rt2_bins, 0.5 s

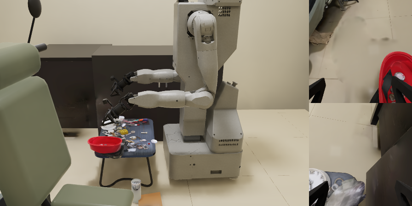R 588 -309 245, 77 -11 -63, 0 -98 18, 89. L 592 294 256, 78 10 -62, 0 -99 -15, 89. Base. Head 0 75. Camera 399 1864 943, -6 -94 -34, -100 7 0

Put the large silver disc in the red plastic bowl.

0 128 128 126 128 128 128 2 124 120 128 130 130 118 3 128 128 128 128 128
